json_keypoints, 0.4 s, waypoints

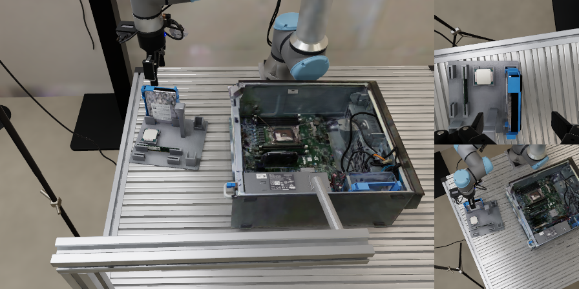R 225 -434 213, -1 2 -100, -99 17 1, 88. Camera 1114 -287 954, -64 2 -77, 3 100 0
{"arm": {"points": [226.5, -436.3, 333.0, 278.3, -442.8, 212.3, 172.2, -425.0, 213.8]}}

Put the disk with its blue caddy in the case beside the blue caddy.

{"arm": {"points": [225.4, -436.0, 310.2, 271.4, -441.5, 189.8, 178.1, -425.8, 190.6]}}
